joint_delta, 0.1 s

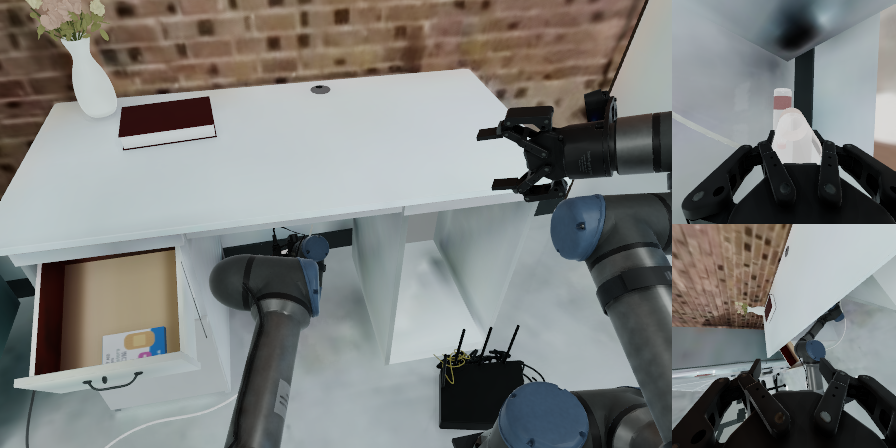R joints -97 -43 -123 -53 141 49, 269 -263 202, 57 71 -40, -15 -39 -91, 88. L joints -107 -177 -51 -5 114 -108, 865 12 -551, 64 22 -73, 74 6 67, 60. Camera -272 73 603, 73 -14 -66, -19 -98 0

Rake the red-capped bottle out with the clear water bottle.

L497506481510501498461
